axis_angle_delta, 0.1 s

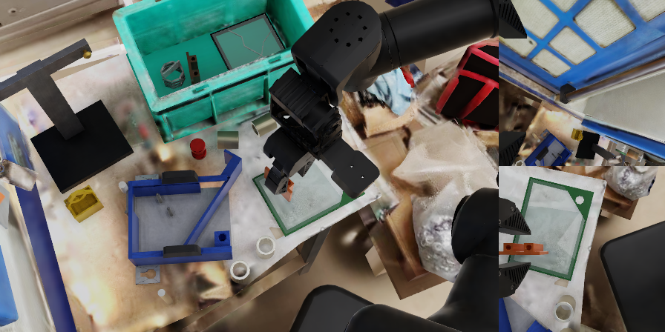R 273 -306 93, 0 0 -100, 33 94 0, 36. L 265 227 540, 56 -11 -82, -18 -98 1, 108. Camera 178 19 1032, 16 -31 -94, -88 -47 0

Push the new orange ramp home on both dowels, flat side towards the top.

right position: -0.2 0.2 -2.0; rotation: 0.19 0.82 0.53 0.2; gripper: 3.6
